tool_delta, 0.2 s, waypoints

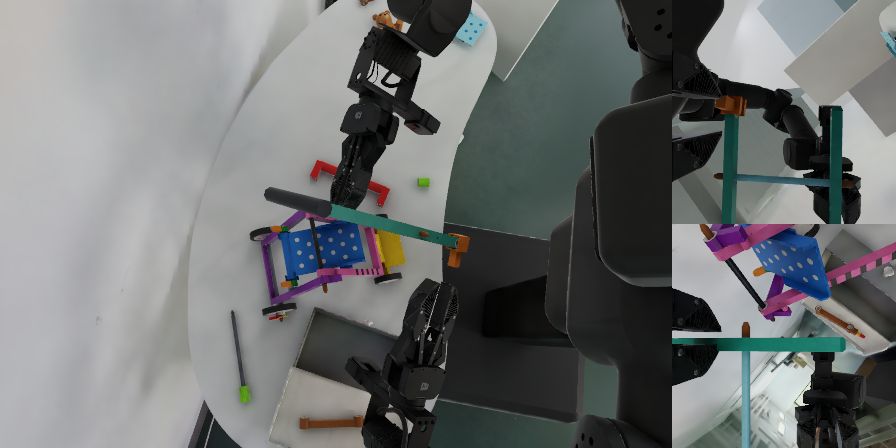R 15 656 191, -32 21 -93, 55 -75 -36, 12. L 150 652 62, 28 -26 92, -80 -60 8, 32. Camera 963, 0 97 24, 100 0 0

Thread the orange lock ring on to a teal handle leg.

R500500500500500500488 L498492498499501500501
